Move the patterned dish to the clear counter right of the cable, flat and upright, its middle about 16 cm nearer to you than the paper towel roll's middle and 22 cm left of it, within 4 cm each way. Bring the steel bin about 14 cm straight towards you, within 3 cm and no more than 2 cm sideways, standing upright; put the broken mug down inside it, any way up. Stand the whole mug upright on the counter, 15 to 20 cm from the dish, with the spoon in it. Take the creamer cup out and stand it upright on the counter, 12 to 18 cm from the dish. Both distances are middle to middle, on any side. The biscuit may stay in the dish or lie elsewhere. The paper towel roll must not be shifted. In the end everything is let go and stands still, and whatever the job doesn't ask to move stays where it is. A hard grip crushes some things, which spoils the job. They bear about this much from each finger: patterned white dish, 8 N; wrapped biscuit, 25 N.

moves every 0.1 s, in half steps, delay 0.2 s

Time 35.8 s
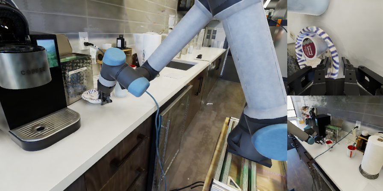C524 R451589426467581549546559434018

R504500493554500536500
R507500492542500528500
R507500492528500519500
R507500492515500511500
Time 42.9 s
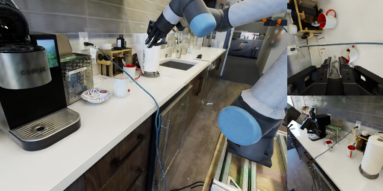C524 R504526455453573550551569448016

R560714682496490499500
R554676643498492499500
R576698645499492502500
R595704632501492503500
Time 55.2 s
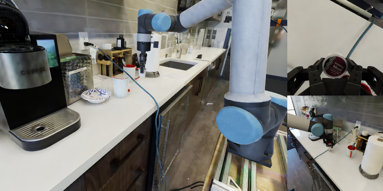C524 R504563476501600500491500400044

R632564663
R674580686
R637562639
R665572650
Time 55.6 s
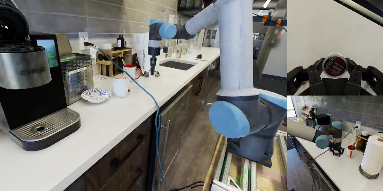C524 R521572499501600500491500400044

R670572639
R652564617
R612546583
R571530554
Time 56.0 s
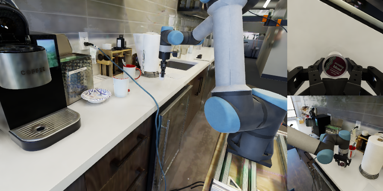C524 R540580516501600500491500400044

R537516530
R517510518
R507506511
R502504507
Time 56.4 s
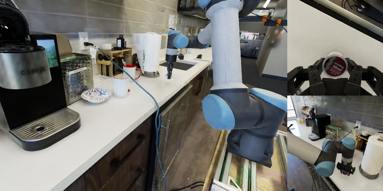C524 R549583521501600500491500400044

R501502504
hold
hold
hold
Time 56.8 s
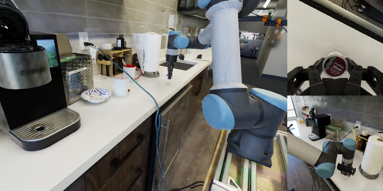C524 R549584522501600500491500400044

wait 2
R498502499
R500504500
R500506500
R500508500
R501510498
R501510498
R501512498
R501512496
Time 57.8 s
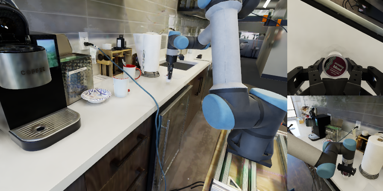C524 R549584523500600501491501400044

R501512496
R503512497
R503512497
R503512497
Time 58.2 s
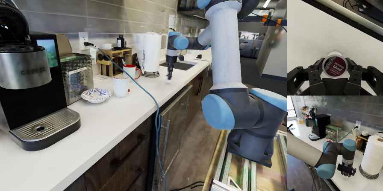C524 R549585523500600501491501400044

R503512497
R501510496
R501508496
R501506496
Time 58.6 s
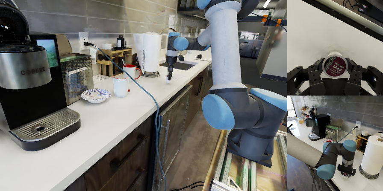C524 R549586523500600501491501400044

R501506496
R501506496
R501504496
R501504496
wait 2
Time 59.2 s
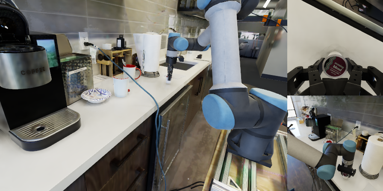C524 R550587523500600500491500400044

hold
hold
hold
R499496502497500501518
R499496502497500501518
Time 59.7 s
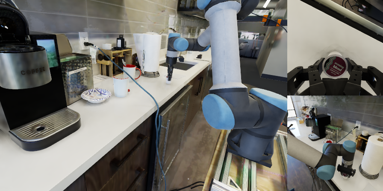C524 R550587522501600500491500400044

R499462502500500500518
R499428502500500500518
R486398485504494501514
R470376470508490502500
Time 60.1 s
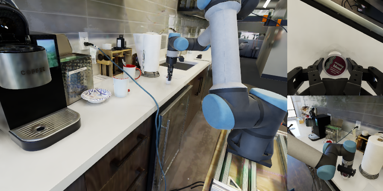C524 R550586522500600499491499400062

R444370443513480504500
R423370419517474505500
R432400429515478505500
R423404417517474505500
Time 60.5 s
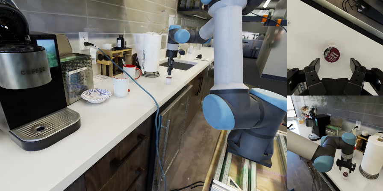C524 R546572518499600502496502400062

R417404411518472508500
R406396399520468508500
R398390391522464509500
R419414412517472507500
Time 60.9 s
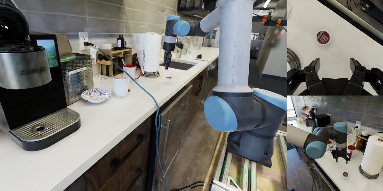C524 R536560508496600509507509401062

R417412409519470506500
R414408406519470506500
R404398397521466507500
R397390388522464509500
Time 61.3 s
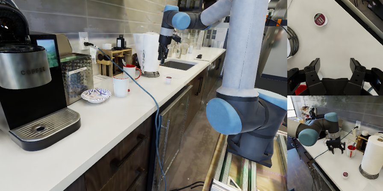C524 R526549497491598516519517403062

R419414412517472507500
R417412409518472508500
R417408405518470508500
R415408404518470508500
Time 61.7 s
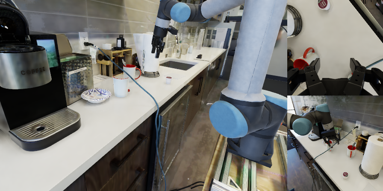C524 R515538486486597522531525408062

R415408404518470508500
R435430427515478505500
R457450451511486504500
R473466471508492502500
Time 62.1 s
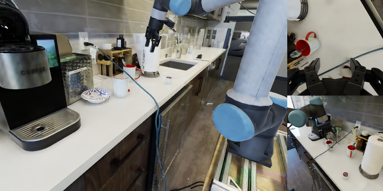C524 R505528475480594526540532414062

R486478485504496501500
R492484491
R495488494
R499490497
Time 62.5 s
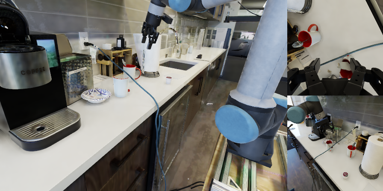C524 R502525472479594528543534417062

R501494498
hold
hold
hold
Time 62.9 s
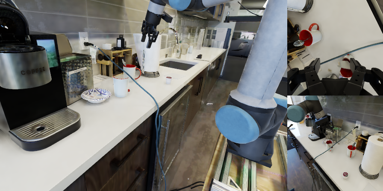C524 R502524472478593528543535417062

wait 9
R490510497500498500500
R468532490504494501500
R432564477506490500500
R395602455510484501500
R359636427514478502500
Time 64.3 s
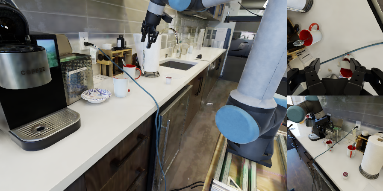C524 R500525471478593529544536418062

R336666394516474503500
R367636408514478502500
R365648382515476505500
R369656356515476505500
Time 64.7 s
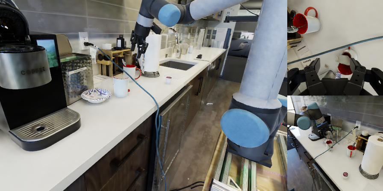C524 R483542463475591532551541424062

R397626380513480504500
R400634358513478506500
R410634344512478508500
R420632335512478508500
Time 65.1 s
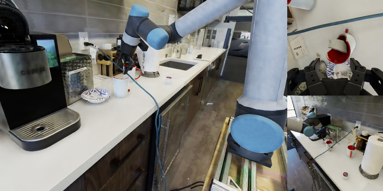C524 R469558448470589535557546432062

R434620343512480508500
R454594372510484507500
R473562412507488504500
R485536447503494503500
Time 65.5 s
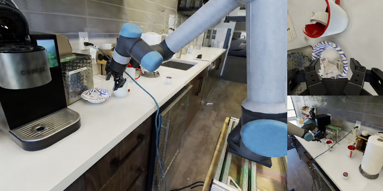C524 R460573430464586536561551439062

R492520470
R497510484
R497506491
R498504493
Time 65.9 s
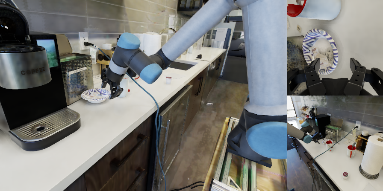C524 R458577424462585536562553441062

R497502495
hold
hold
hold
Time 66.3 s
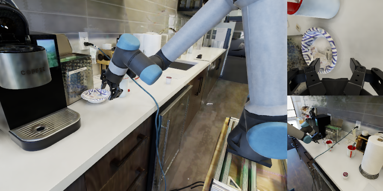C524 R458578423462585536562553441062

hold
hold
R496508505500500500466
R493516510500500500466
R490522513500500500466
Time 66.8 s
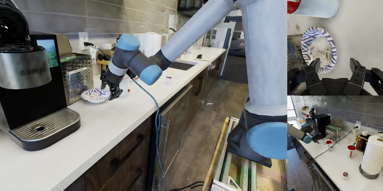C524 R458578423462585536562553441062

R487524515
R486524517500500500480
R487522515500500500494
R487518515
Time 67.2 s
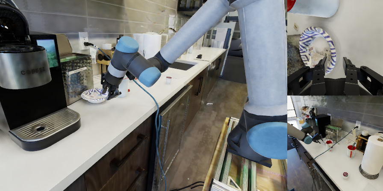C524 R457581424462585536562552441028

R490516513
R490514513
R490514512
R490512512
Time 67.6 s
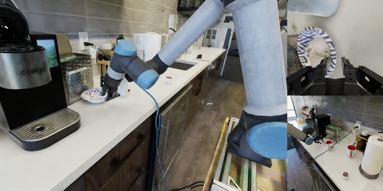C524 R456584425463585536562552441028

R490512512
R493510510
R493510510
R493508510
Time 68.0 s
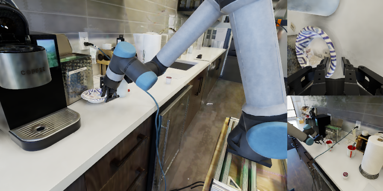C524 R455586426463585536562552441028

R493506508
R493506508
R495504509
R495504509
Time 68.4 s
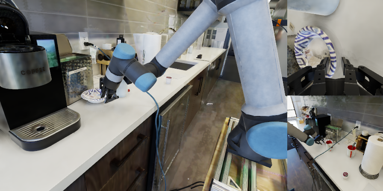C524 R454587427463585536562552441028

R495504509
R495504509
R494504506
R494504506
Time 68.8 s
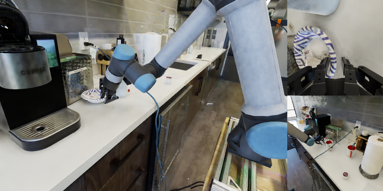C524 R454588427463585536562552441028

R494504506
R496504507
R495504509
R496502507
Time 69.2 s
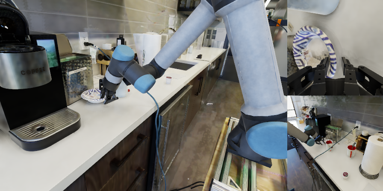C524 R454589427463585536562552441028

R496502507
R496500505
R496498505
R498498506
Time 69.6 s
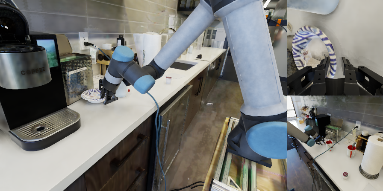C524 R453589428462585536562552441028

R498498506
R499498504
R499498504
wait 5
R501500498511500512488
R501500498522500524488
R501502496522500524488
R504502495528498530490
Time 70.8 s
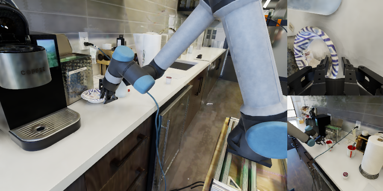C524 R453589429460583538560555443028

R504504493532498533500
R504504493527498527500
R506504494530500530500
R507502492534500534500
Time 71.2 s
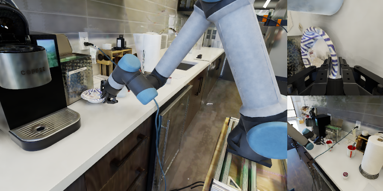C524 R453589429450572547552569450016

R506502494527500527500
R504502493519500519500
R504502493511500512500
R504504493506500506500
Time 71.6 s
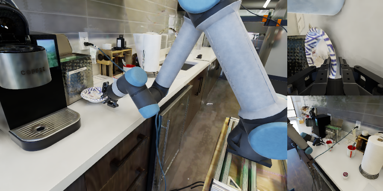C524 R453589429441559556543581460016

R504504495
R504504495
R504504495
R501502496
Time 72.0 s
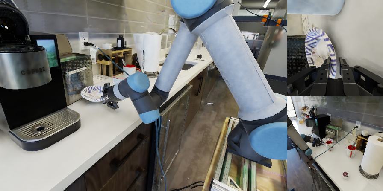C524 R453589429440556557540583462016

hold
hold
hold
hold
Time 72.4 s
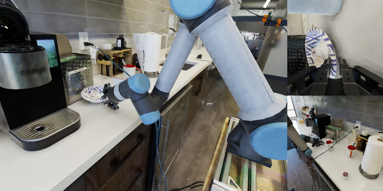C524 R453589428440556557541583462016

hold
hold
hold
R499496502
R499496502
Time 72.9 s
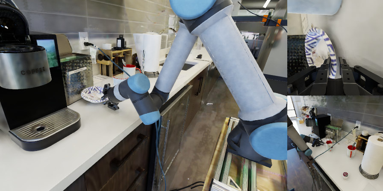C524 R453589428440556557541583462016

R499496502
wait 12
R503494497
R506486495
R506480494
R509476490
R509474490
R509472490
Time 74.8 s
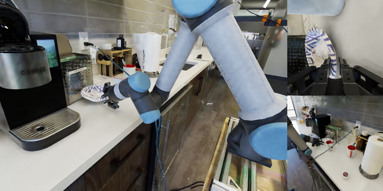C524 R454587428440555557540583462016

R509470490
R507468490
R507468490
R507468490
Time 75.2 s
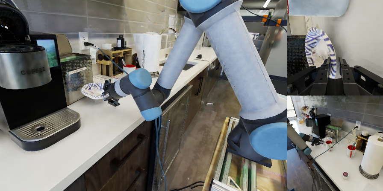C524 R454583427439555557540583462016

R507468490
R507468490
R507468490
R507468490
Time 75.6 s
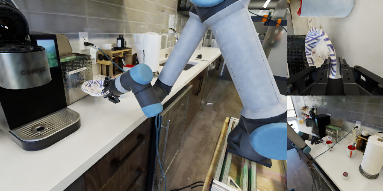C524 R455579427439555557540583462016

R507468492
R507468492
R507468492
R507468492
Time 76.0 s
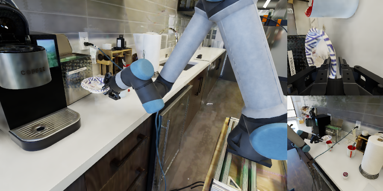C524 R455574426439555557540583462016

R506468494
R506468494
R506470494
R506470494
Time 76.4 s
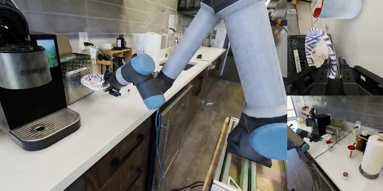C524 R456570426439555557540583462016

R508470496
R508468496
R509468497
R511470499
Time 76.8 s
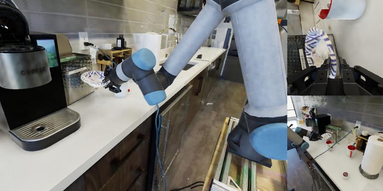C524 R456565426439555557540583462016

R512470502
R513472504
R517472507
R518474508
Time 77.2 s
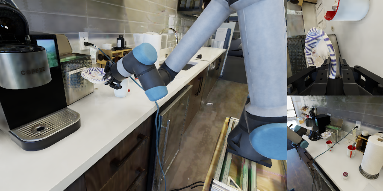C524 R457561426439555557540583462016

R520476510
R522476511
R521478513
R521478513
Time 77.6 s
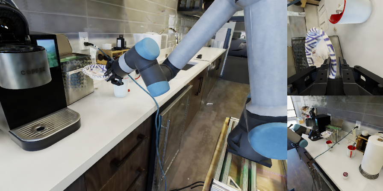C524 R459557427439555557540583462016

R518484510
R513492506
R510498503
R506502500
